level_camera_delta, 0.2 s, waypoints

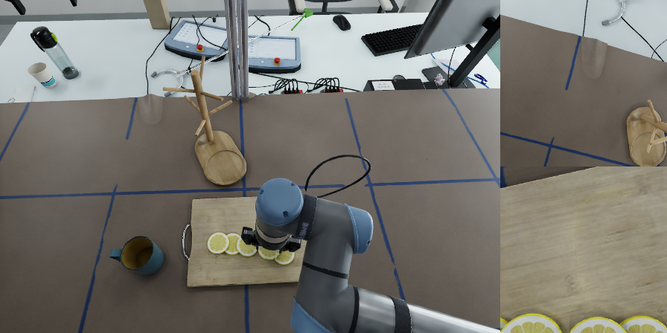R 50 720 181, 1 100 0, 98 -1 -17, 57. L -375 285 513, 0 100 -1, 96 0 30, 88. Camera 759, 0 86 51, 100 0 0

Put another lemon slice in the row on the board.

R497501501500500501514 L500500500500500500499
